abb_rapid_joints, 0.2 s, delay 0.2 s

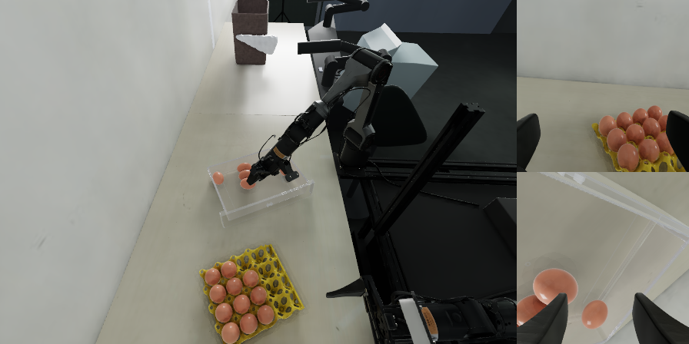R joints 32 98 -51 -35 16 -76, 363 -129 106, 56 12 -82, 52 71 47, 48. L joints 6 1 1 -1 10 -3, 185 309 224, 99 8 -12, 9 -99 5, 98. Camera 330 399 736, 3 -66 -75, -100 -5 0
T_ROB_R: MoveAbsJ [31.9,97.5,-50.7,-35.1,16.3,-76.4], vmax, fine, tool0;
T_ROB_R: g_MoveTo 48.0;
T_ROB_L: MoveAbsJ [6.1,1.1,0.6,-1.5,9.9,-2.5], vmax, fine, tool0;
T_ROB_L: g_MoveTo 98.2;

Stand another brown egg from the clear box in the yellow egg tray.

T_ROB_R: MoveAbsJ [27.7,99.3,-53.8,-23.7,21.6,-104.6], vmax, fine, tool0;
T_ROB_R: g_MoveTo 47.7;
